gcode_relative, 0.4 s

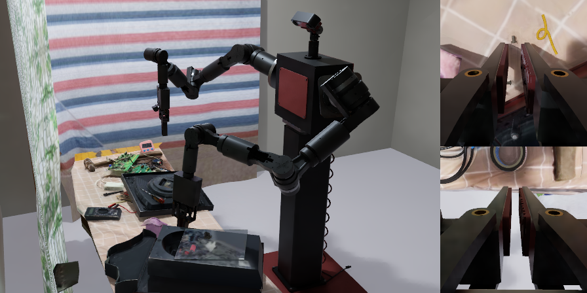R 447 -438 153, 1 0 -100, -2 -100 0, 6. L 561 256 10, 13 -1 -99, -58 81 -8, 12. Camera 936 1676 867, -32 -88 -34, -94 34 0

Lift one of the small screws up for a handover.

T1 G91 G1 X0.0 Y0.0 Z0.0 A0.0 B0.0 C0.0 S8.4
T2 G91 G1 X1.3 Y1.8 Z13.6 A0.0 B0.0 C0.0 S14.5
